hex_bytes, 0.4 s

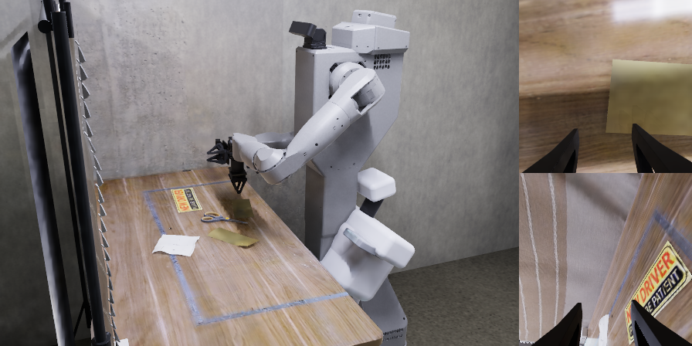R -235 733 2236, -86 6 -50, -7 97 24, 39. L -96 826 2053, 1 100 0, 21 0 -98, 41. Camera 874, 0 34 94, 100 0 0

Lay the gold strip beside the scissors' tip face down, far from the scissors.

8008008008008008008D98638158127F180A8D7876
